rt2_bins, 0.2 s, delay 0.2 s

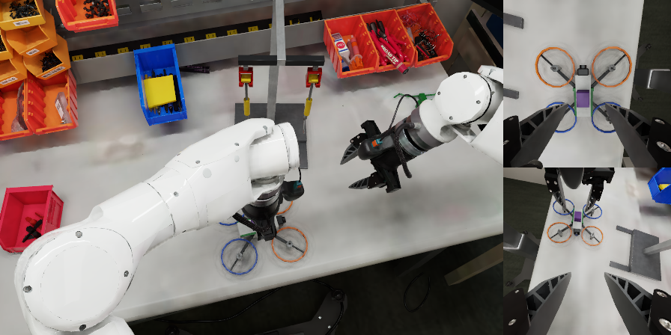R 425 -204 155, 10 50 -86, 99 5 15, 50. L 389 5 89, -1 0 -100, -100 -1 1, 58. Camera 85 87 916, 46 -10 -88, -22 -98 0

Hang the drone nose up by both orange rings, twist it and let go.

0 130 120 131 135 135 111 92 129 128 128 128 128 128 68
